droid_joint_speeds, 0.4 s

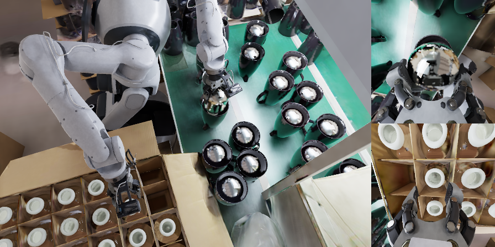R joints -21 76 -6 -118 33 20 36, -55 -672 275, 11 -41 -91, -97 -25 -1, 68. L joints -22 -112 14 -69 -26 26 -56, 316 -251 249, 15 -26 -95, -87 -50 0, 105. Camera 129 -823 1147, 4 45 -89, 100 -8 0

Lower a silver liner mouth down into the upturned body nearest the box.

[0.02, -0.02, -0.05, 0.03, -0.03, -0.02, -0.02, 0.43, 0.01, 0.00, -0.01, 0.00, 0.01, 0.01, -0.01, 0.46]
